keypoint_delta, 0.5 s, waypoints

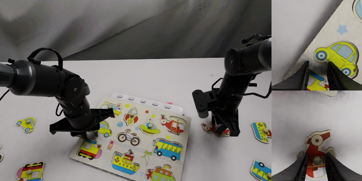R 233 461 342, 0 100 -3, 4 3 100, 26. L -144 448 314, 5 99 14, 97 -9 25, 25. Camera 477, -2 67 74, 100 3 0

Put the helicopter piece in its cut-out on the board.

R501499501500501506500500497 L499502500504500500496500497
